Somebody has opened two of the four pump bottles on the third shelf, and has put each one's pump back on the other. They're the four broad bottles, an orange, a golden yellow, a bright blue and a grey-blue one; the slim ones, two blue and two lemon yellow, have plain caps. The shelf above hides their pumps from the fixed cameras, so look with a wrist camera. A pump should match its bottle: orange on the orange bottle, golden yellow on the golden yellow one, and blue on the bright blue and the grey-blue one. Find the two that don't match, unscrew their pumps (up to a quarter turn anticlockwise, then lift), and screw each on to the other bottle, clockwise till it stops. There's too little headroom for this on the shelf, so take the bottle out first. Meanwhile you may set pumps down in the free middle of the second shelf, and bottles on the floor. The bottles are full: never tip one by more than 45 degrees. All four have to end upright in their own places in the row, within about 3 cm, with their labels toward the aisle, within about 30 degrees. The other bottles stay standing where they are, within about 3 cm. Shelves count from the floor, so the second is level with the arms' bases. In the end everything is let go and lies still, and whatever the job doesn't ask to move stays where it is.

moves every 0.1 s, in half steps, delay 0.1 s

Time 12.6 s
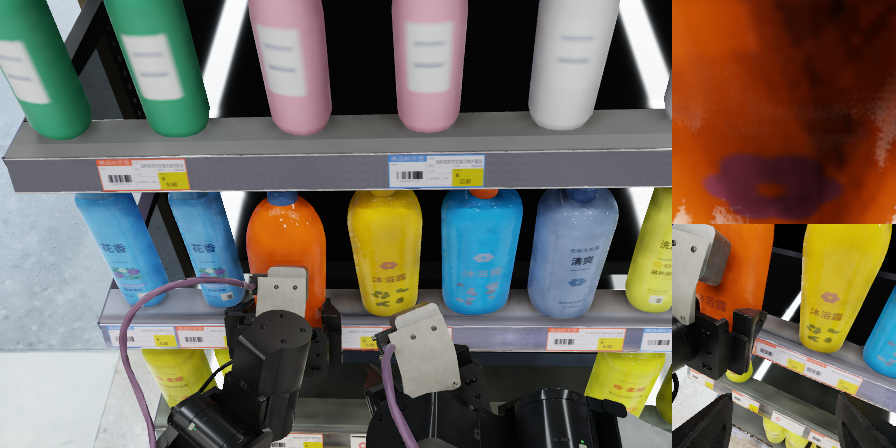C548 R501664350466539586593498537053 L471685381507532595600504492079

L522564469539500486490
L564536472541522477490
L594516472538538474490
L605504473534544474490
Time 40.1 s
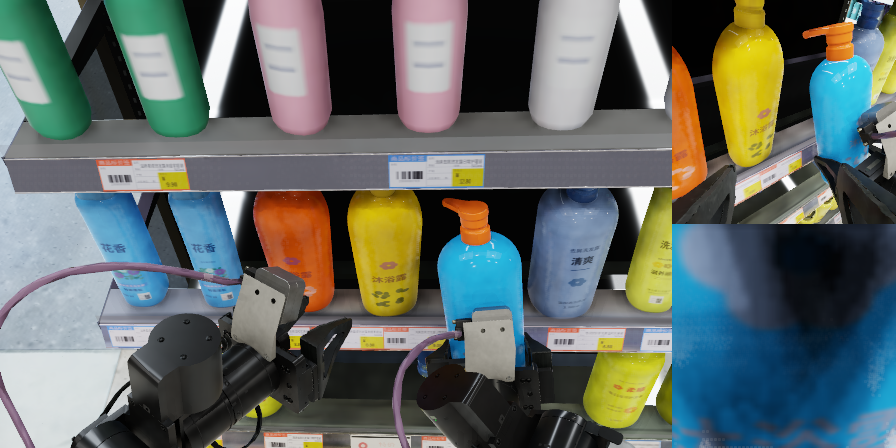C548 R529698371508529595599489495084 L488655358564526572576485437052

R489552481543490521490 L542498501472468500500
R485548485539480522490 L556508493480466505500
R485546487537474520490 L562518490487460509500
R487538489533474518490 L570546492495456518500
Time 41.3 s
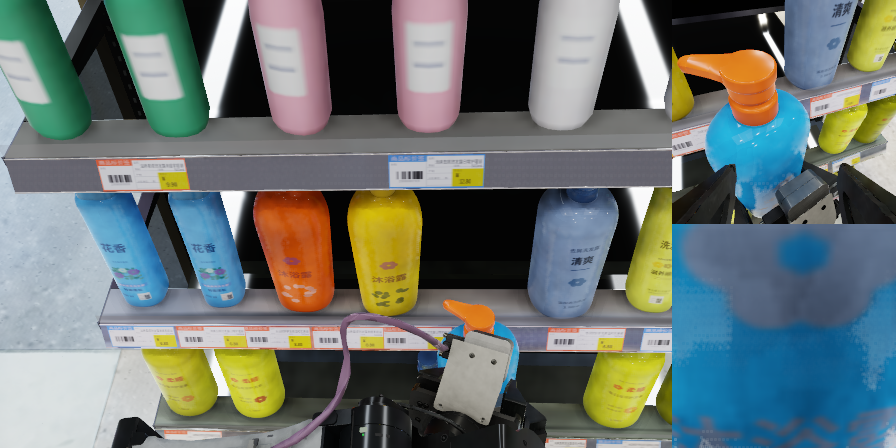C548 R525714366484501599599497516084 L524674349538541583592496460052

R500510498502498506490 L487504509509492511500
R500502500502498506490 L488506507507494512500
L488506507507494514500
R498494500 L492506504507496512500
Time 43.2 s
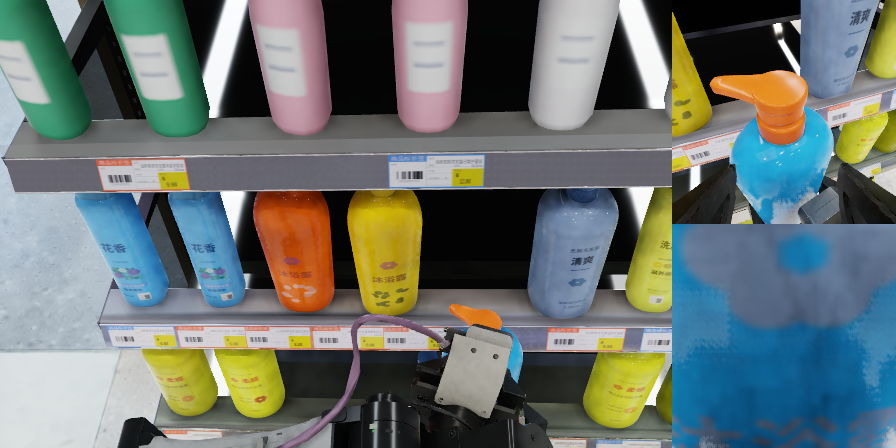C548 R525715366483499599599499517084 L523673355531538587594503466052

L527510550496506498500
L530508532496508498500
L527508520496510498500
L522510507496510498500
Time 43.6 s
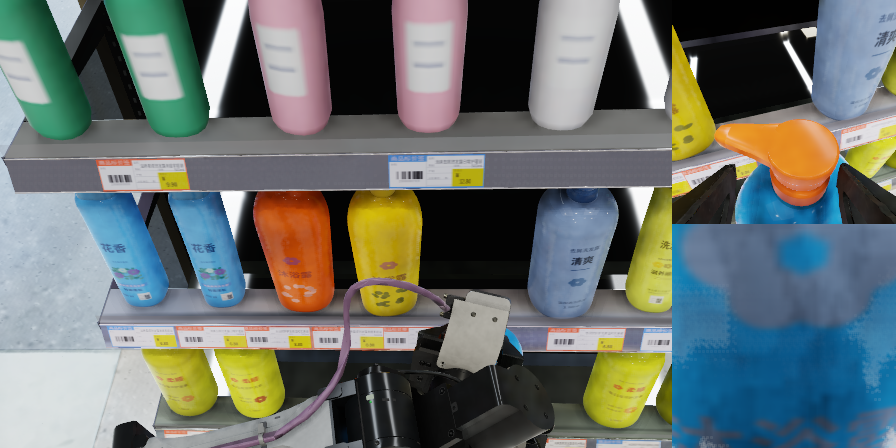C548 R525715366483499599599499517084 L524673362531538587594502466052

L518514503496508500500
L514516499496506500500
L512516499
L510516501
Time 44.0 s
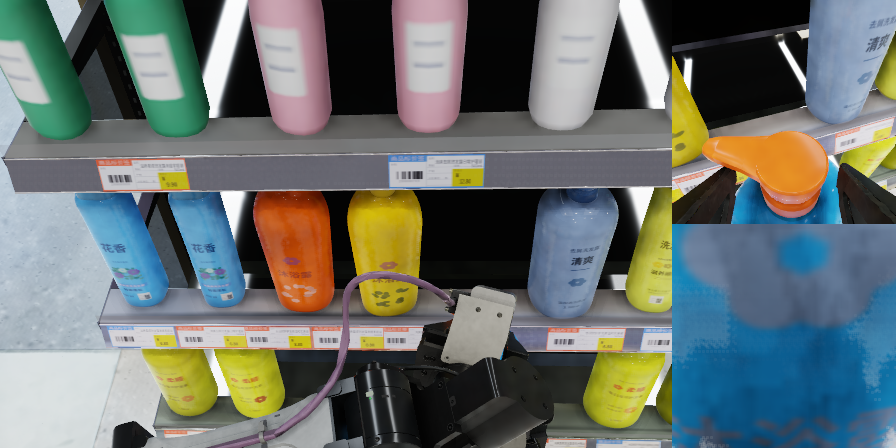C548 R525715366483499599599499517084 L525673362532538587593502464052

L510518501
L508514501
L506508500
hold
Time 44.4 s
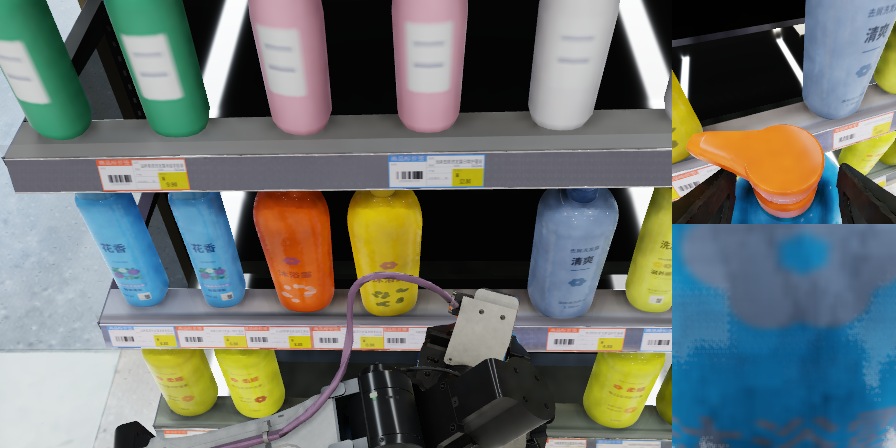C548 R525715366483499599599499517084 L526675362533540586593502463052

hold
hold
hold
hold
L498500500500498500460
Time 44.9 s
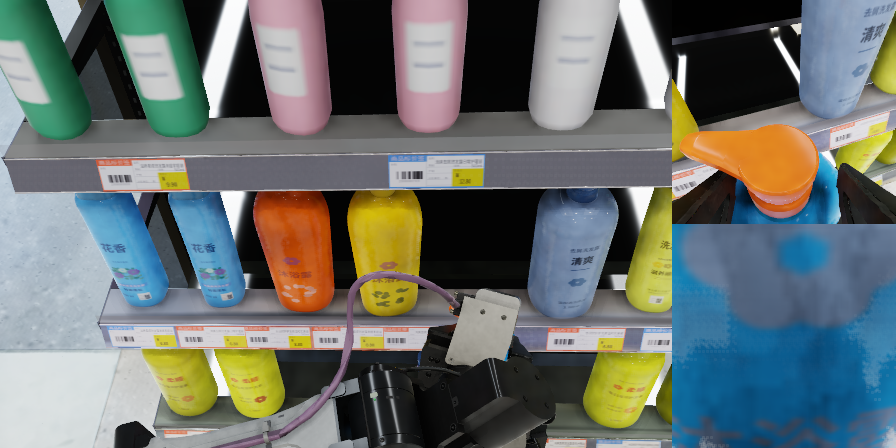C548 R525715366483499599599499517084 L527675362534540585593501463052

L498500500500498500460
L498500500500500500465
L500500500500500500469
L500500500500500500469
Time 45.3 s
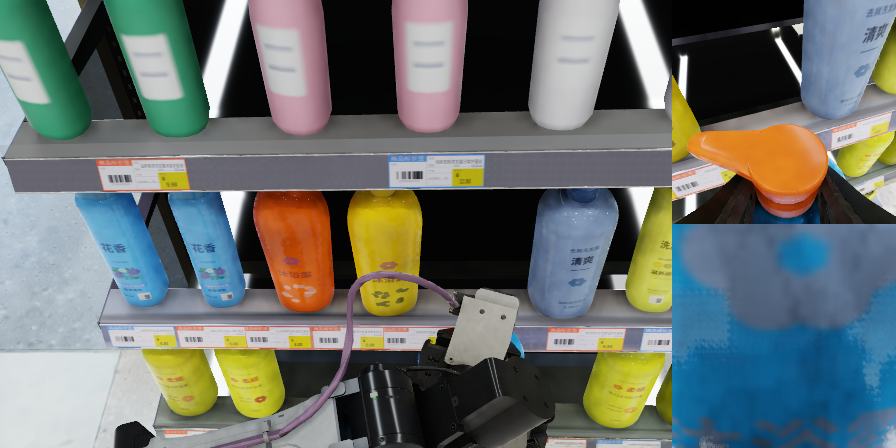C548 R525715366483499599599500517084 L527675362533540586593501463031

L500500500500500500469
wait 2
R504498500500506500490
R506494502500510502490
R516494501500524502490 L500500500500494500490
R522492501500538504490 L500496498500490500490
R524494500500550500490 L500492500500484498490
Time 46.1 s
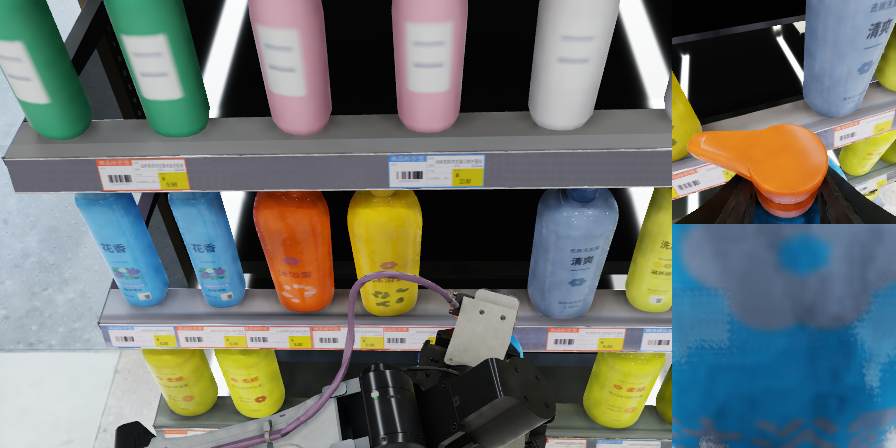C548 R526717366490501599599498510084 L526676363531541586593503464031

R522492499500554498490 L500484502502478496490
R518490499500552494490 L496476500506476494490
R512494495499546490490 L494478498506474496490
R506494496499534492490 L494480498506476496490
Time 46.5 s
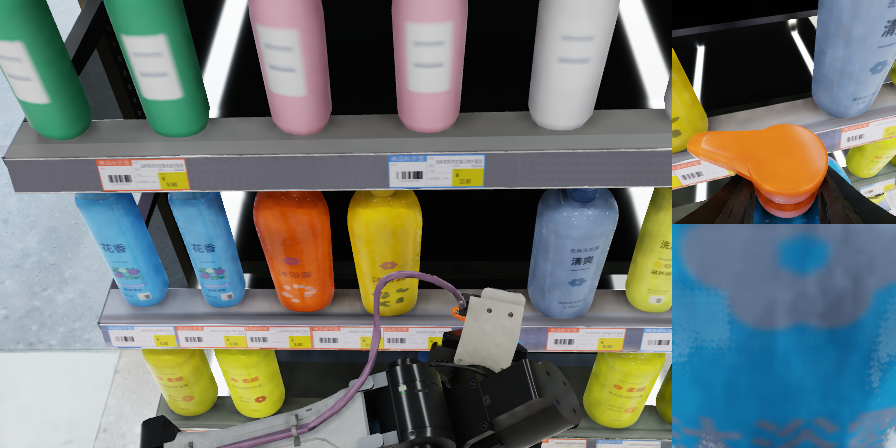C548 R528718367515500599599497485084 L527675363523542588597502474031

R498490496502522498490 L494484498504480498490
R494484496502512502490 L494482498504488498490
R492482499502506504490 L494474498504494500490
R492486499 L494460498506506500490
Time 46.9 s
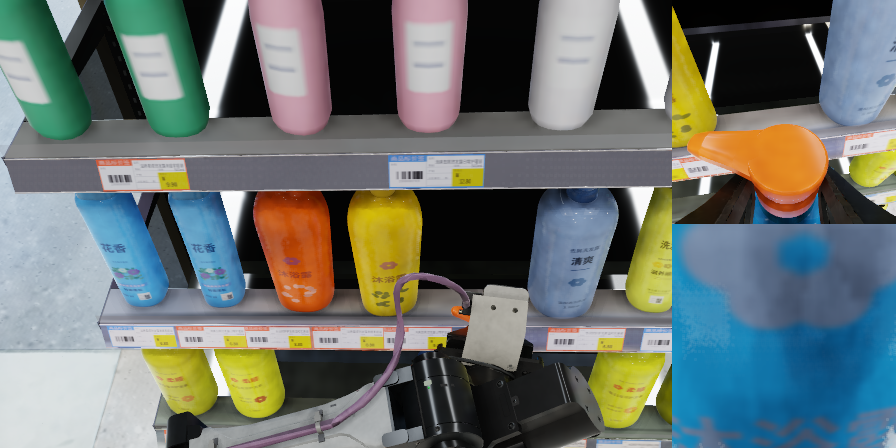C548 R528717366522499597597499478084 L527674363518542589598501480031

R494490498 L494452500506518500490
R496494498 L494456500506524502490
R494496498 L494458498504526502490
R494496498498502494490 L494468500504518500490
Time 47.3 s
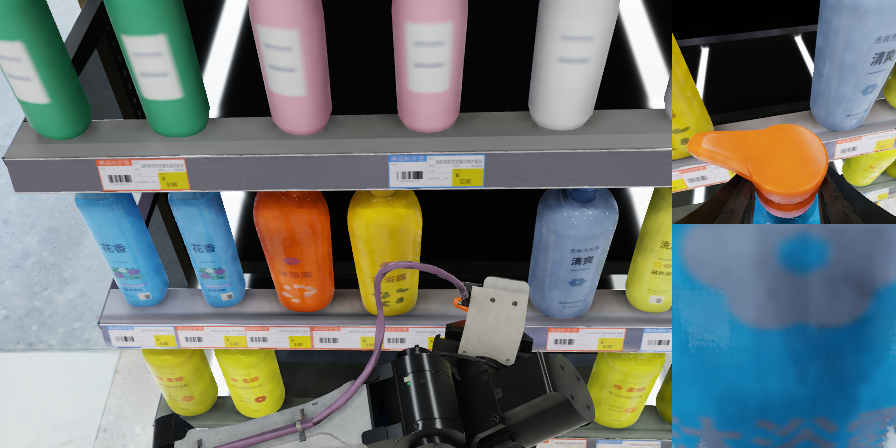C548 R528716366523499597597502477084 L527669362525540588596501473031

R494498498498500492490 L502484500502512502490
R496502500498500492490 L504498500500508504490
R498506500498500492490
R500506500498500494490
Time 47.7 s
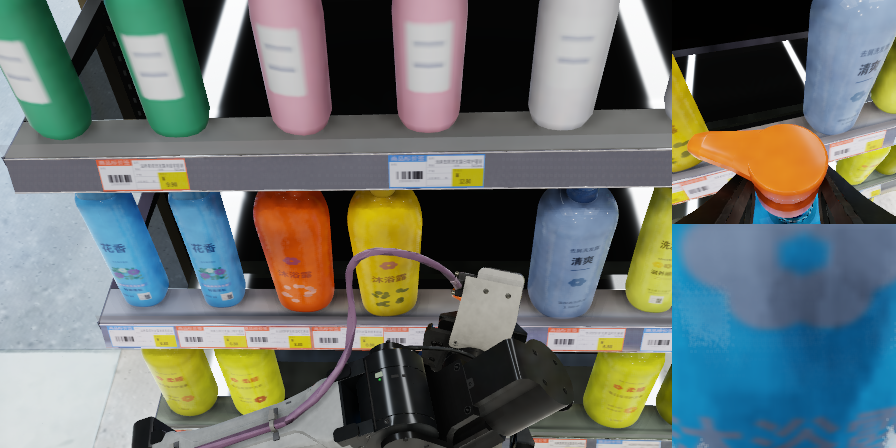C548 R528715366524499597597501476084 L527666362530540587594501467031

hold
hold
L498496500
R500496500 L498496500
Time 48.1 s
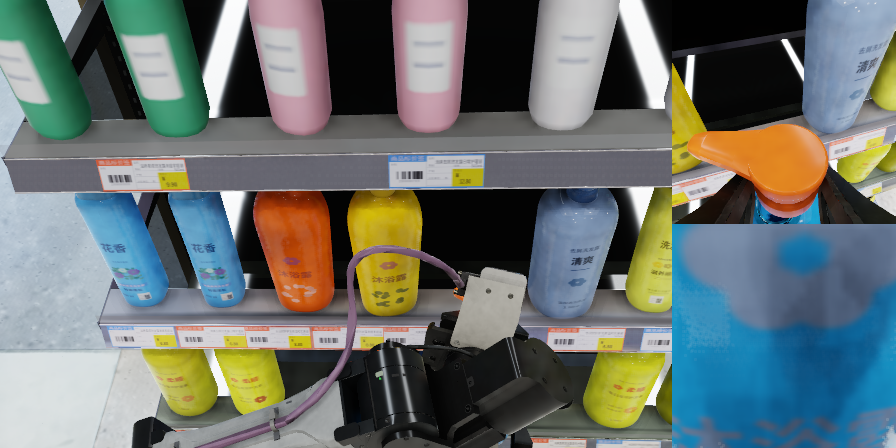C548 R528716366524499597597496476084 L527667362530540586594502466031

R500494500502500506490 L498496500
R500494500 L498496500
R502496500 L498496500
L498496500
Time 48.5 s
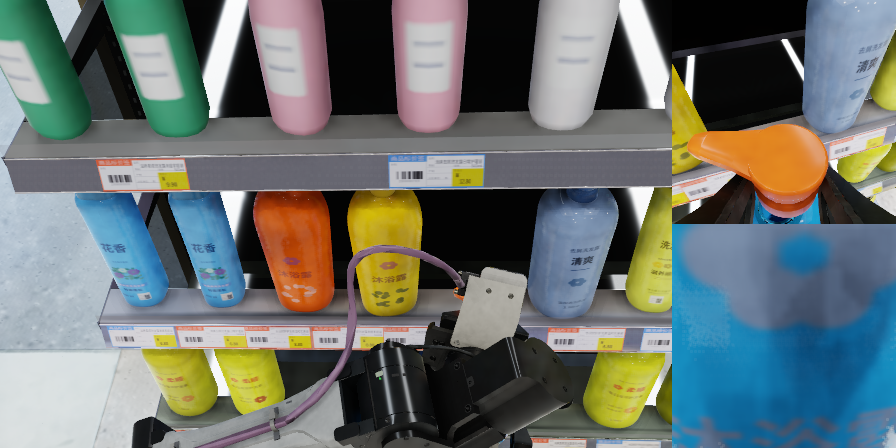C548 R528716366524499597597498476084 L527667362530540586594502466031

L498496500
L498496500
R500504500
R500506500
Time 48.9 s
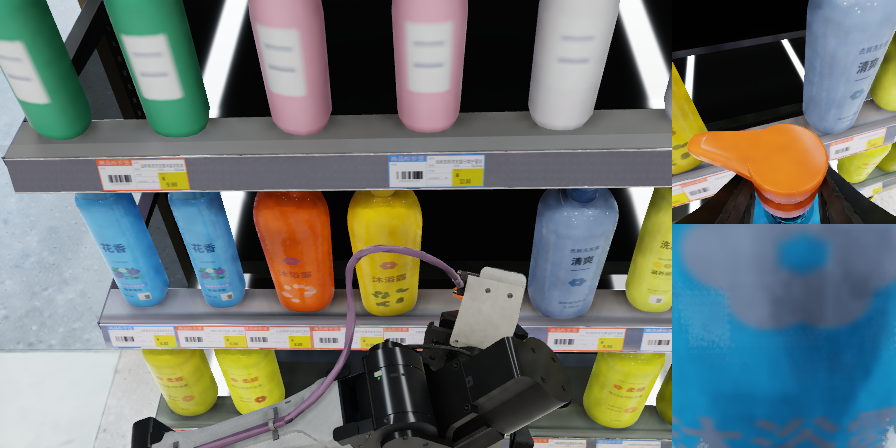C548 R528715366524499597597501476084 L527666362530540586594502466031

R500506500
R502506500
R502504500
R502504500
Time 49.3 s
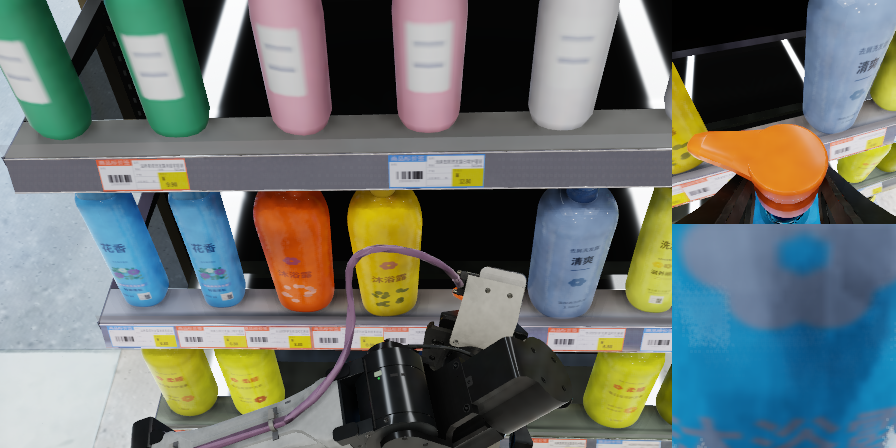C548 R528715366524499597597499476084 L527666362530540586594502466031

R502504500 L486502501
R502504500 L472508504502498498490
R502504500 L440530510
R502504500 L421550513502496498490
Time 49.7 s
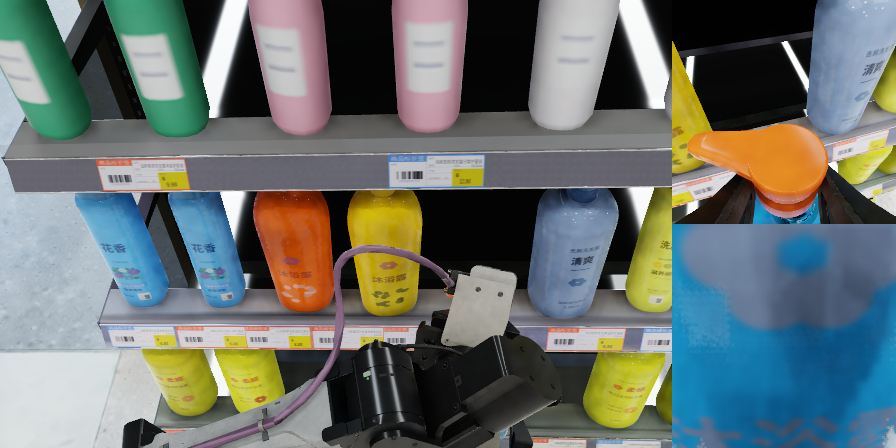C548 R528715366524499597597499476084 L522667363530539587594500467031

R506504500 L415578515502496500490
R510504499 L423594513500496498490
R518502499 L443620512500500500490
R526500498 L459634511498502502490
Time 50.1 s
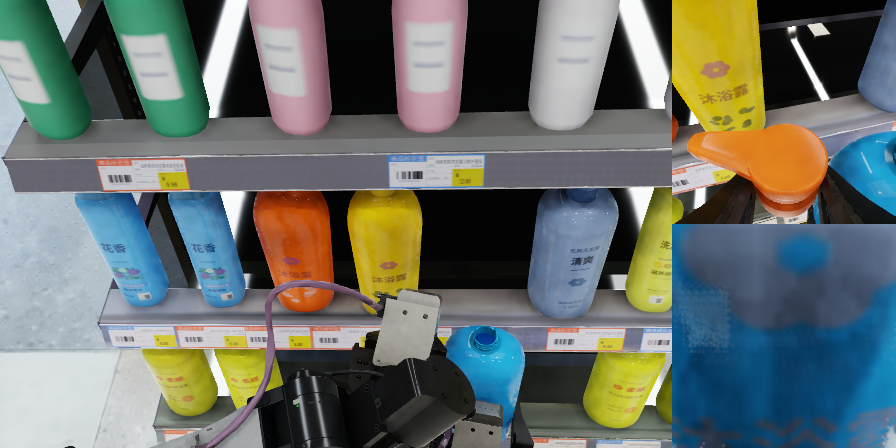C548 R528716366524499597597498476084 L504681365526539588596501471031

R528496498 L475644514498502502490
R524498498 L485644515
R512500501 L495644520500502498490
R502502502 L502644524
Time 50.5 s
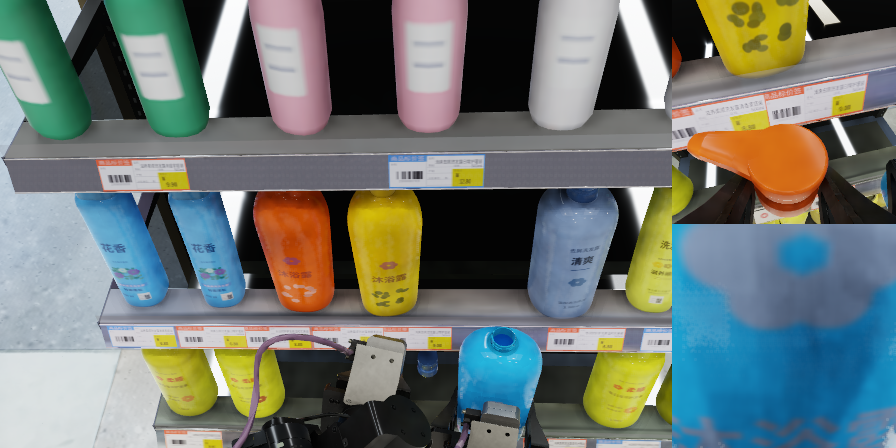C548 R533715365525499597597500475084 L496707367522543588596505473032

R498502504 L510638533500502494490
R498502504 L515636541499502492490
L513628555501502490490
L512624565501502490490
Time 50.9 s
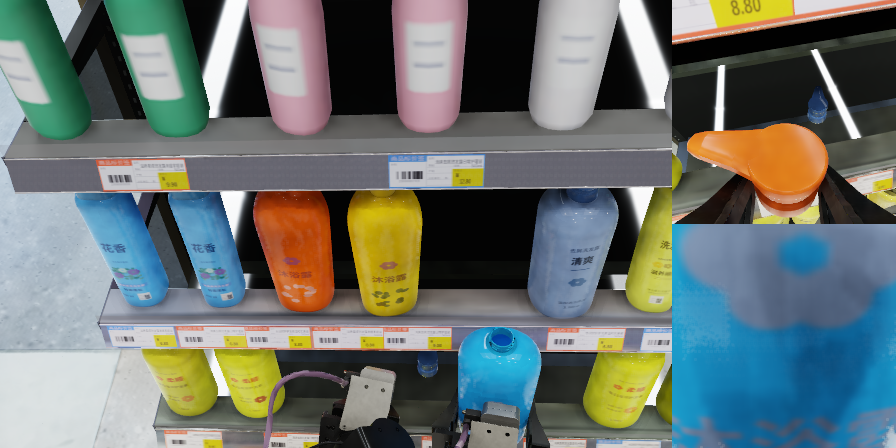C548 R532715365524499597597498476084 L493732373518545587597506476032

L509610584501506490490
L510588596503510486490
L513564607509516481490
L517544613515522477490
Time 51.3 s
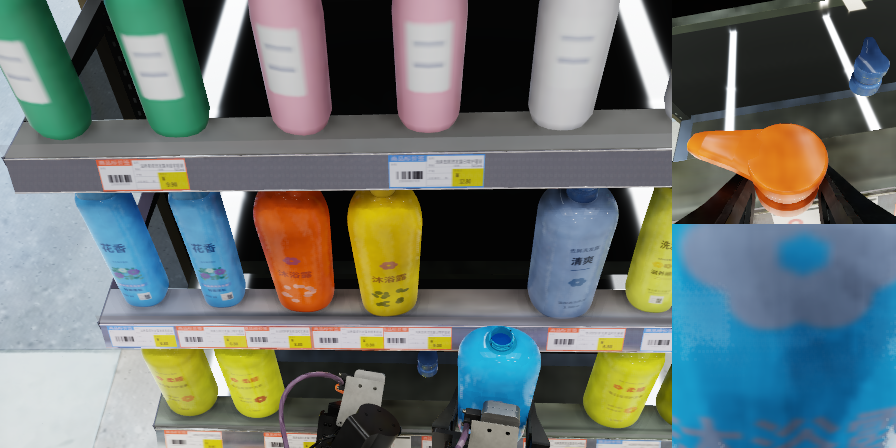C548 R532715366523499597597498477084 L487755388511553584598509481032

L523532609519528479490
L529522606523530479490
L544506595525528480490
L549500585525524484490
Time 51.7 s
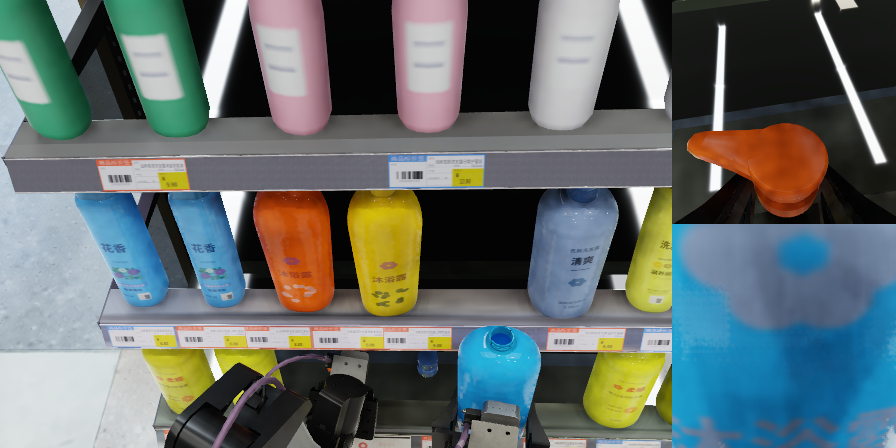C548 R532715366523499597597498477084 L485766404519552584597503476032

L544500555519520489490
L532508534514514493490
L519514513508510496490
L512518501506506498490
